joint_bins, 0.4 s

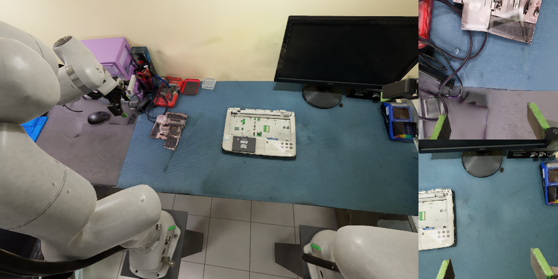R joints -3 -64 -7 -162 -3 126 -5, 344 -358 387, 46 0 -89, 0 -100 0, 88. L joints 29 10 -3 -130 -7 138 112, 475 531 127, 0 -9 -100, -98 -19 1, 88. Camera 0 10 802, 44 16 -88, 12 -99 -12

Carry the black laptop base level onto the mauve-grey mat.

128 128 128 128 128 128 128 211 110 111 111 100 113 138 118 255
